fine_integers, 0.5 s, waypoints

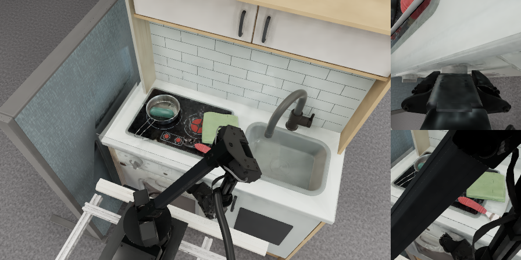R 176 -30 2, 49 59 -64, 0 -73 -68, 50. Camera -183 -186 859, 52 21 -82, 38 -92 0
17636,-3025,181,-23280,2391,-6066,5013

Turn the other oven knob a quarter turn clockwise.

14704,111,-467,-26112,1123,-4244,5059
